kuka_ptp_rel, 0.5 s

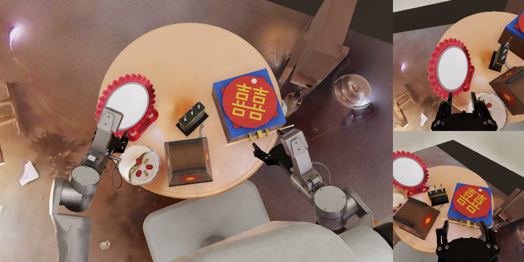R joints -58 17 0 -126 8 12 -3, 262 -226 234, 80 13 -59, 15 -99 -1, 70. L joints 4 30 21 -107 1 45 -24, 433 156 213, 56 -36 -75, -66 -73 -15, 41. Camera 141 28 1176, 22 -8 -97, -35 -94 0

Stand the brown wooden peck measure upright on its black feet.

L: PTP_REL {A1 -14.25, A2 4.21, A3 16.43, A4 3.52, A5 6.22, A6 1.67, A7 -14.05}
L: GRIP(40.3)
